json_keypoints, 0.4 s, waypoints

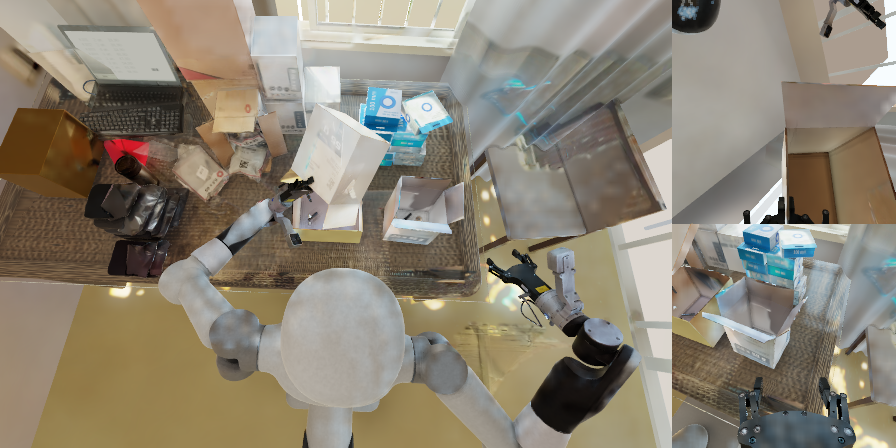R 256 -434 352, 76 30 -58, 37 -93 1, 69. L 449 102 355, 17 -66 73, 32 -66 -68, 3. Camera 80 10 1119, 30 2 -95, 7 -100 0
{"right": {"points": [165.6, -470.2, 421.7, 239.5, -392.7, 351.5, 272.9, -475.6, 352.0]}, "left": {"points": [429.0, 181.4, 267.4, 452.8, 94.2, 347.2, 445.5, 109.3, 362.6]}}

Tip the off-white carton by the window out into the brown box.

{"left": {"points": [428.7, 180.3, 270.3, 449.7, 95.3, 352.9, 442.9, 108.7, 366.0]}}
